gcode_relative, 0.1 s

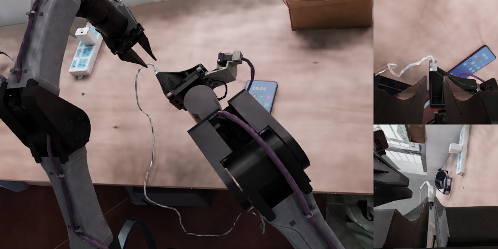R 421 191 141, 78 62 10, 15 -3 -99, 6. L 440 218 185, 18 -3 -98, 61 -78 14, 22. Camera 1 -191 716, 42 42 -81, 19 -91 -37

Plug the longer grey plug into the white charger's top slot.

T1 G91 G1 X0.0 Y0.0 Z0.0 A0.0 B0.0 C0.0 S0.0
T2 G91 G1 X1.6 Y-0.1 Z-5.0 A0.0 B-0.1 C0.0 S22.7
